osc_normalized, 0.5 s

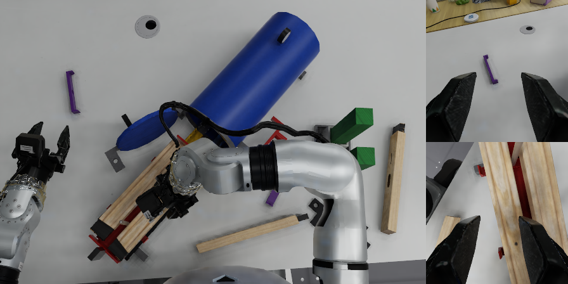R 175 98 133, -27 41 -87, 84 54 -1, 37. L 319 298 150, 90 -11 -41, -17 -98 -9, 43. Camera 123 12 839, 23 -1 -97, -4 -100 0

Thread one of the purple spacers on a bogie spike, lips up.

[0.089, -0.373, -0.145, -0.104, 0.000, -0.577, 0.36, 0.160, 0.136, -0.312, -0.108, 0.267, 0.436, 0.13]
